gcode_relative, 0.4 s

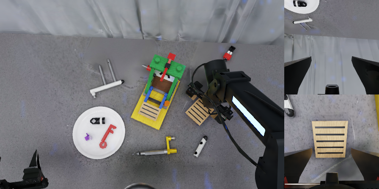R 418 -225 41, 2 -1 -100, 73 69 0, 82. L 248 283 281, 80 11 -59, -12 99 2, 82. Camera 235 0 768, 31 -1 -95, -2 -100 0

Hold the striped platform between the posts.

T1 G91 G1 X-3.3 Y-0.4 Z-14.7 A0.7 B0.9 C0.1 S83.1
T2 G91 G1 X0.0 Y0.0 Z0.0 A0.0 B0.0 C0.0 S82.8
